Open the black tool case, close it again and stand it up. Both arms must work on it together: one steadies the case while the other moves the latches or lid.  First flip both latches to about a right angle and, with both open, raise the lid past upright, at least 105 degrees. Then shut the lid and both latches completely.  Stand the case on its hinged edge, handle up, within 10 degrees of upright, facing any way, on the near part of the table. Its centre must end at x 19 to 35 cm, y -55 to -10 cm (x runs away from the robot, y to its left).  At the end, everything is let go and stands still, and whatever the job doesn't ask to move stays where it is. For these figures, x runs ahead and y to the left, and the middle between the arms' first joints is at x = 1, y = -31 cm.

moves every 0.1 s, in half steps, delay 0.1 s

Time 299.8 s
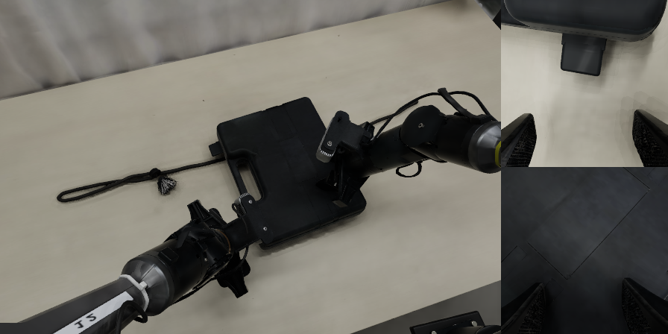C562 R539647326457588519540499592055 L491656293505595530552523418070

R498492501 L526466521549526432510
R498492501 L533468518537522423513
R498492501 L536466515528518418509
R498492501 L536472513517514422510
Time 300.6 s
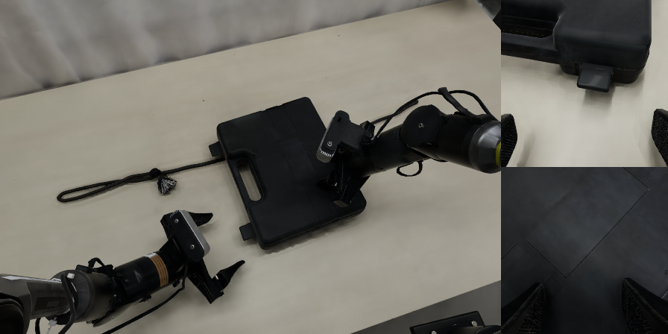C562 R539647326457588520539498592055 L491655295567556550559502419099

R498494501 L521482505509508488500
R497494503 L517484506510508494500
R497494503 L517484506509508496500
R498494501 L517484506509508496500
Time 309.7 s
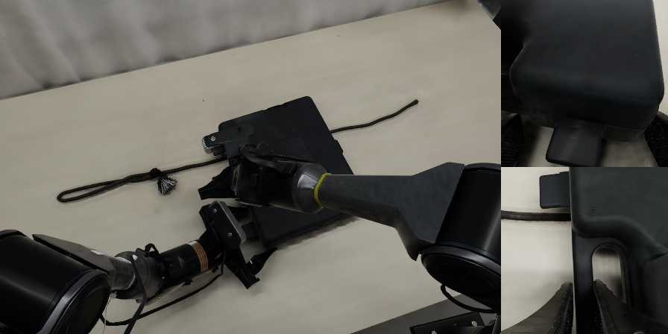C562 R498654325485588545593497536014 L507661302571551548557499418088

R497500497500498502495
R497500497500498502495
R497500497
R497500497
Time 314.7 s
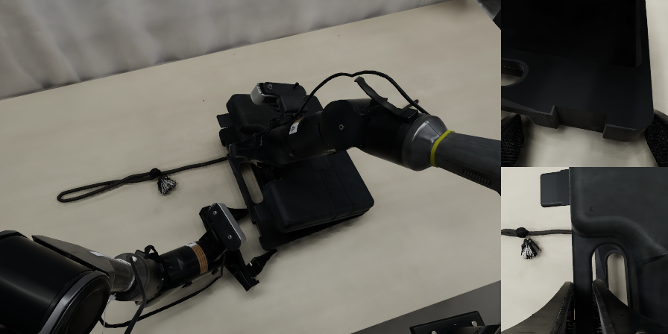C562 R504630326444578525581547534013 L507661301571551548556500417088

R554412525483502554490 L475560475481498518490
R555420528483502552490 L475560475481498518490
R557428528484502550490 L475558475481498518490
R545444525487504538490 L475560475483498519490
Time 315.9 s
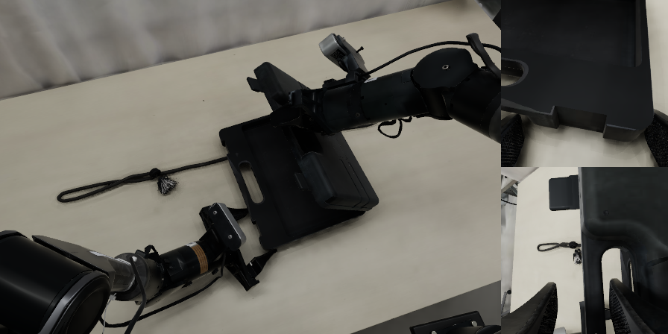C562 R515613330426564521567568529039 L507661301571551548556499417088

R498498508536510435510 L475560475481498518490
R502502511539510433514 L475560475481498518490
R503500511539510433510 L475558475483498519490
R507508512539508433516 L475558475483498519490
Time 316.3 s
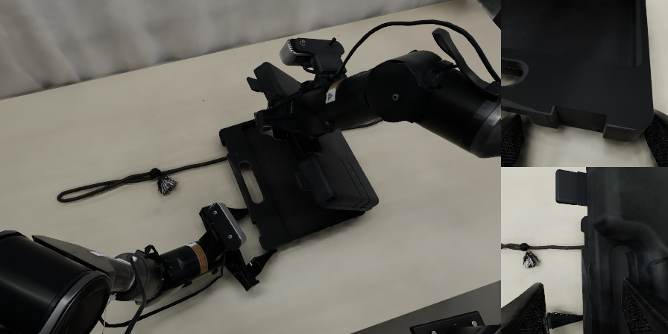C562 R514612329451580535586536537055 L507661301571551548556499417088

R510520511537508431511 L475558475483498519490
R514528512536508428512 L475558475483498519490
R516530512534508428508 L475558475483498519490
R534522521527506439506 L475558475481498518490
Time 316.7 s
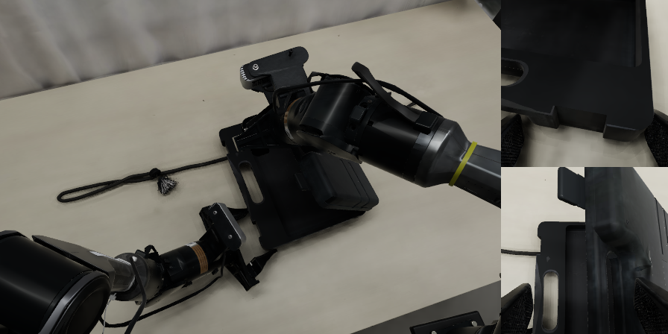C562 R514613329487582556591488539075 L507661301571551548556499417088

R553514527522506450500 L475558475483498519490
R574492534511504478500 L475558475483498519490
R590480538500504498500 L475560475483498519490
R600470538493502511500 L475558475483498519490
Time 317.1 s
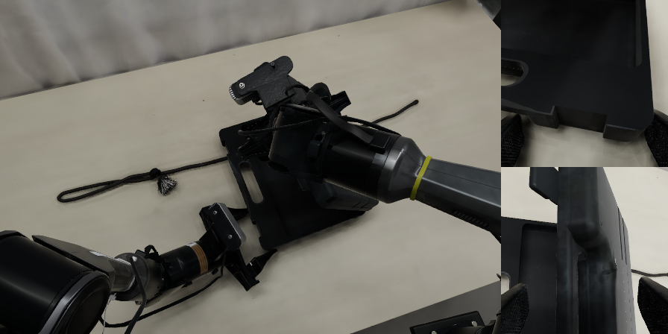C562 R519614332505576564587465535079 L507661301571551548556499417088

R594460537491500519500 L475558475483498519490
R605462542490502522493 L473558475481498518490
R622458548492506523493 L473558475482496516490
R629470552492506523493 L473558475482496516490
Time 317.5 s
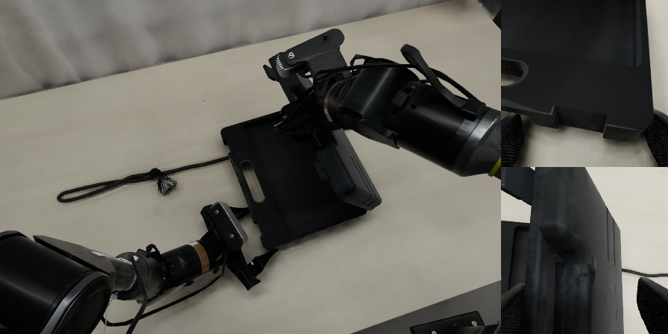C562 R532609337492580559590480540076 L508661301571551548556500417088

R632484550490506522500 L471558475484498517490
R630502550489506522495 L471558476483498519490
R629514552489506522500 L471558476483498519490
R626530551488504524494 L473558475483498519490
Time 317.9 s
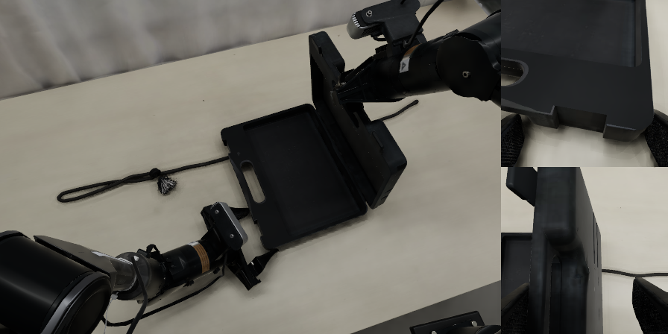C562 R546604342480581555592496540071 L508661301572551548556500417088

R624542550488504524495 L473558475483498519490
R618556549486504523495 L473558475483498519490
R614568548486504523500 L471558476484498517490
R605576544485502521495 L471558476483498519490
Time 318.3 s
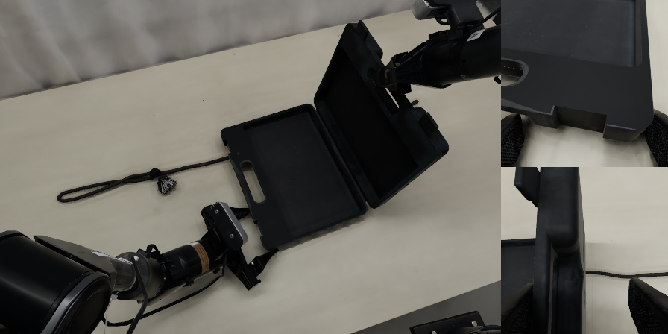C562 R563607350464579550590517539065 L508661301571551548556499417088

R599578540487502521500 L471558475483498519490
R579570531488502514500 L473558475484498517490
R562560523492502508500 L473558475484498517490
R544546515493504502500 L473558475483498519490
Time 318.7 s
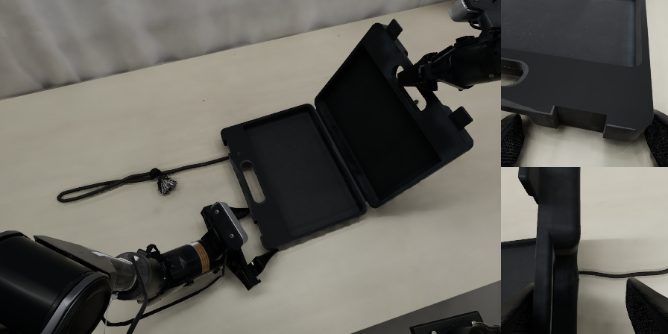C562 R574614355453576545587531539061 L508661301571551548556500417088

R536536511496504499500 L473558475483498519490
R523528506494506499505 L471558475484498517490
R516524504494506499505 L471558476484498517490
R496516499492506500518 L471558475483498519490
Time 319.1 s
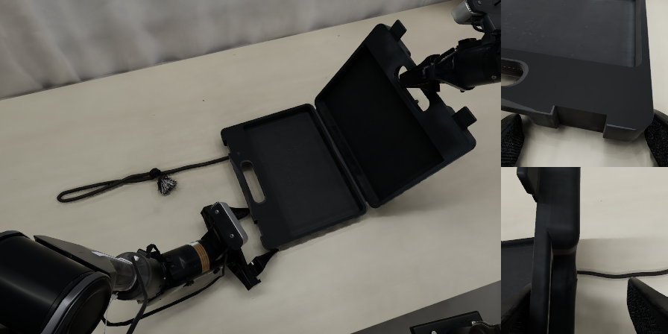C562 R575615355451575544586532540064 L508661301571551548556500417088

R474504496491504502516 L474558473483498519490
R456498494491504504522 L473558475484498517490
R442488492492500506514 L471558475484498517490
R451488515497502505507 L471558475484498517490
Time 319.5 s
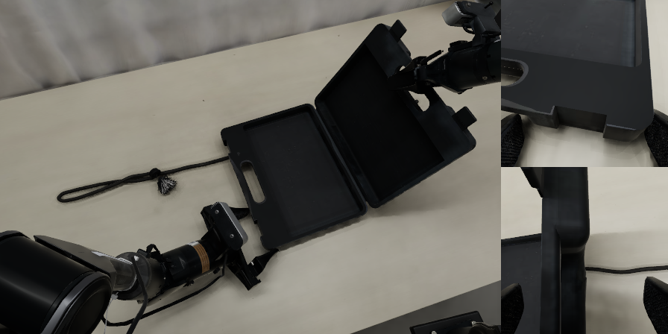C562 R571616354451577541586535537090 L508661301571551548556500417088

R462492538 L473558475483498519490
R474498556 L473558475484498517490
R481508563 L473558475484498517490
R487512563 L479538483489498512490
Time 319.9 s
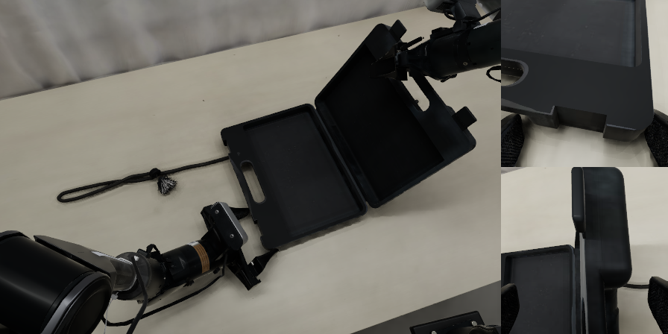C562 R565614358450576541586536537094 L508661301571551548556500417088

R488512559 L486520488494498507490
R490510543 L493504494498500500490
R493510529 L500488502503500495490
R495510513 L498492500
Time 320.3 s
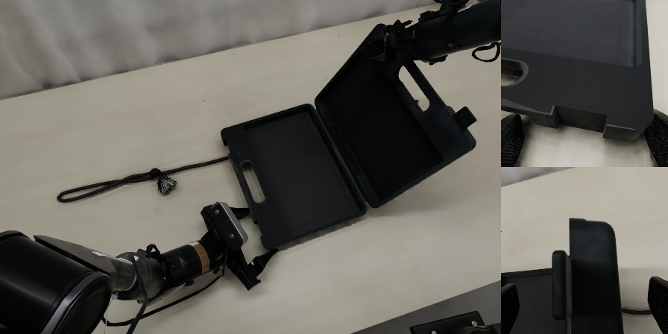C562 R563614369451576543586536536094 L508661301571551548556500417088

R497510503 L497496497
R498510500 L497498497
R498510500 L497498495
R498510500 L497498497
R498510500 L497498497
R498510500 L497498497
R498510500 L497498497
R500508500 L497498497
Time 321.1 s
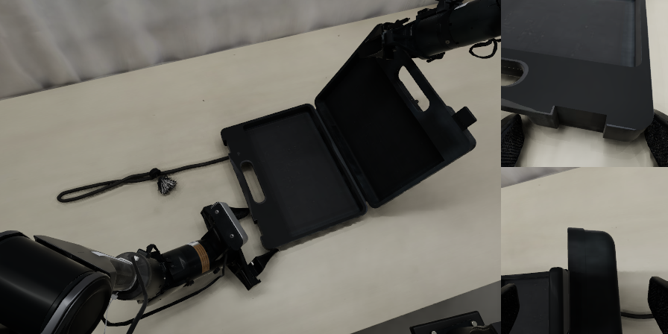C562 R562615370451576542586536536094 L508661301571551548556500417088

R500504500 L497498497
L499498498
hold
hold
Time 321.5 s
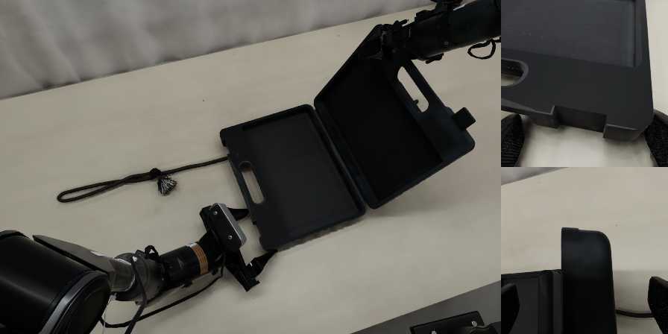C562 R562616370451577541586536536094 L507661301572551548556500417088

hold
R487494493 L494516492495500505490
R474488488498498500500 L485536484489500512490
R443474474 L480552479484500517490
R421458462500496498500 L473566475480498522490
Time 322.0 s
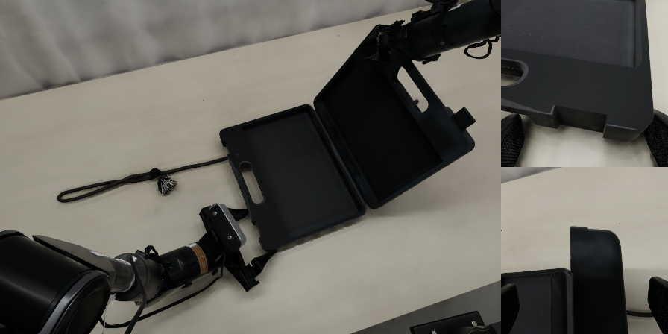C562 R560616369451577540586537536094 L507661300572551548556500417088

R406446457501498494500 L475564477480498522490
R404446454500498490500 L477558478483498521490
R384452445498496491500 L477558478483500521490
R366460433496494493500 L477558478485500521490
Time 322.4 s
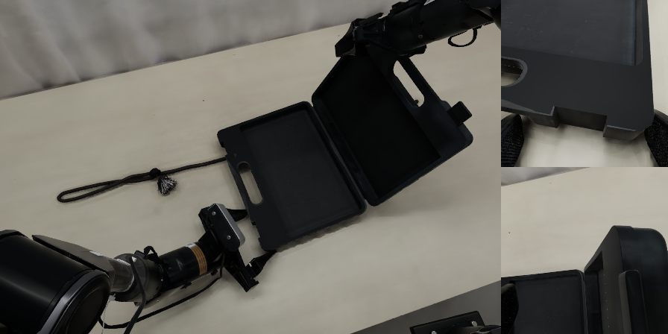C562 R550609367457579544589529535095 L507661300572551548557498418088

R354480422489494495500 L478558478485502521490
R350502415483494494500 L480558481487502521490
R345526409479494495500 L480558481488504524490
R342546406477492494500 L482558481488504524490
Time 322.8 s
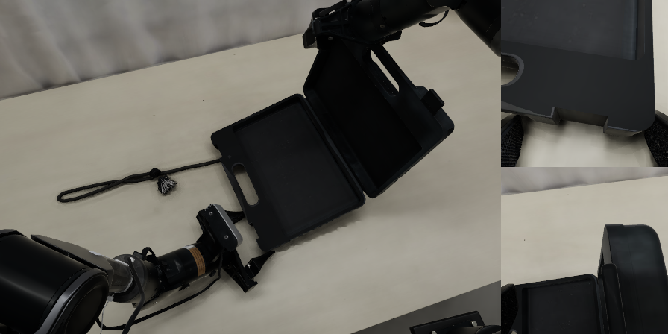C562 R533600362463580548591520537095 L506662299571552547556498417084

R356564416480494491500 L483550486484496517486
R371576422480498491500 L485550484482496516488
R384594427478502489500 L485552484482496516493
R382604424478502489500 L485552484482496514500
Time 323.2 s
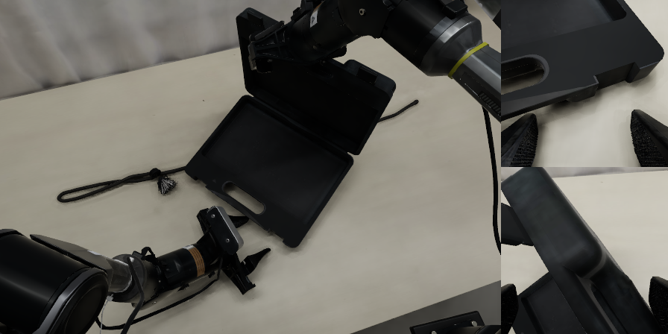C562 R514604355466582546591515540095 L506662299571552547555501416066

R386616425478502489500 L483552484482496516500
R392624427478502489500 L483550484482496516500
R402636429479502487500 L483550484482496514500
R409642433480502487500 L483552484482496516500
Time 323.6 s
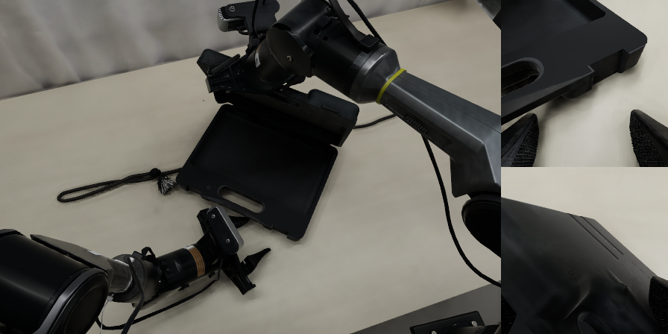C562 R500615350473585545592509539095 L506662299571552547555501416065

R418660437480502487500 L483550484482496516500
R426682441478506489500 L483552484482496514500
R443696447476510490500 L492534492487496509500
R456710452474510488500 L498514500493496504500
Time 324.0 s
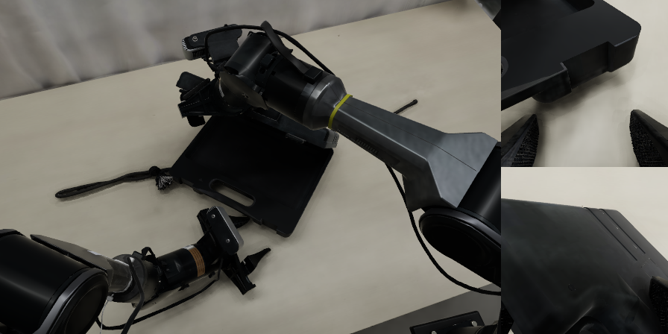C562 R490622346476585547591502542095 L506662299571552547555501416065

R473700459472512489500 L505498505499498498500
R500500500500500500500 L500500500500500500500
R500500500500500500500 L500500500500500500500
R506510493495502497500
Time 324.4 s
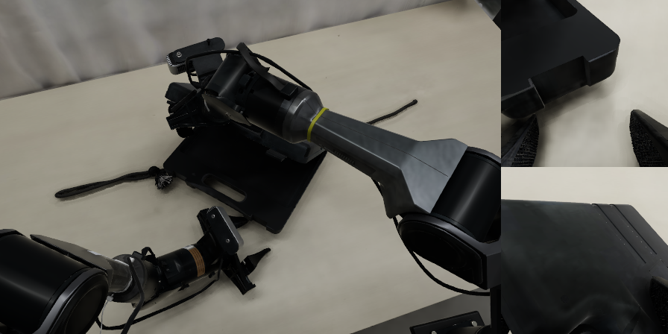C562 R486625345476584549589499545095 L506662299571552547555501416065

R504508493494502499500
R504510493
R501510494
R501510494
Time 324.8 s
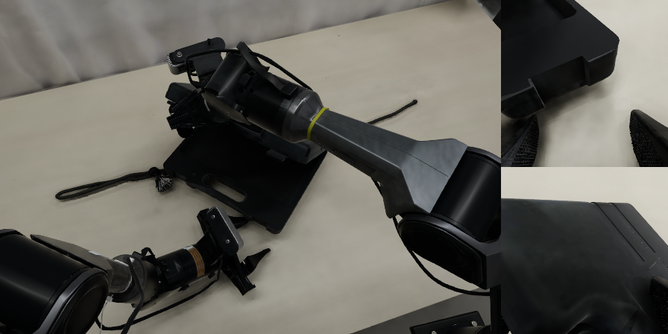C562 R486625345477584549589499545095 L506662299571552547554501416065

R501510494
R505500487 L493494496
R509490480 L483486492
R518470459 L480468479500492500500
R526452444 L478448472500486498500
R530432445 L487448478503470497514
